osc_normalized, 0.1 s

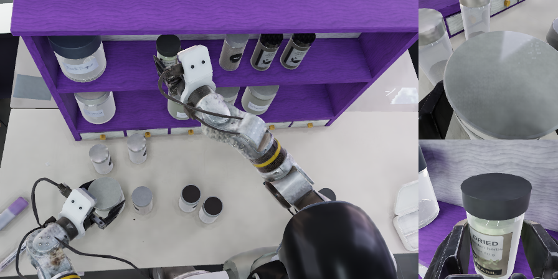R 422 156 299, 89 43 -17, 43 -90 0, 40. L 233 291 63, 66 -65 -37, -70 -72 2, 69. Camera 13 201 859, 38 -17 -91, -12 -98 13

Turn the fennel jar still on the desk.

[0.019, 0.004, -0.009, 0.000, 0.000, 0.000, 1.00, -0.033, -0.030, 0.016, 0.043, 0.039, -0.098, -0.59]
